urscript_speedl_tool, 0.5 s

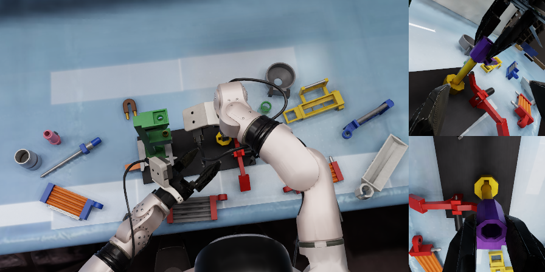R 47 843 263, -1 100 -1, -17 1 99, 24. L 2 855 194, 70 8 71, 57 -65 -50, 79. Camera 952, 0 96 28, 100 0 0

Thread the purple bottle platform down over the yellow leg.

speedl(in_tool([0.001, 0.001, 0.011, 0.00, 0.00, 0.00]), a=5) # right
rq_move(255) # right
speedl(in_tool([0.000, 0.000, 0.000, 0.00, 0.00, 0.00]), a=5) # left
rq_move(11) # left
